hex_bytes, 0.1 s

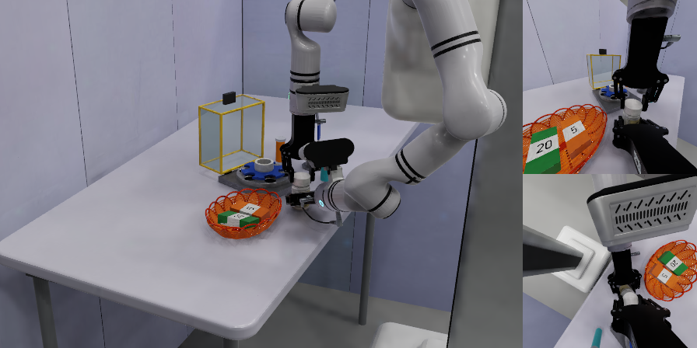R 86 518 1218, 0 100 0, -98 0 -18, 37. L 86 570 1219, -31 42 85, 94 0 34, 38. Camera 592, 0 39 92, 100 -1 0

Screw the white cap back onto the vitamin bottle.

8007FF814800802A3A9AE800800800800800800B00
